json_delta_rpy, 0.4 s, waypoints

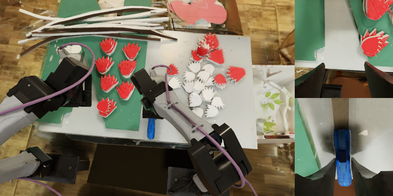R 222 -85 24, 14 2 -99, 2 -100 -2, 25. L 232 168 144, 44 7 -90, 9 -100 -4, 67. Camera 51 -84 840, 28 3 -96, 11 -99 0

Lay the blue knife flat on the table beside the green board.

{"right": {"position": {"x": 3.1, "y": -3.0, "z": -0.7}, "rotation": {"roll": -1.5, "pitch": -1.3, "yaw": -0.5}, "grip": 0.22}, "left": {"position": {"x": 0.1, "y": 0.1, "z": 0.0}, "grip": 0.78}}
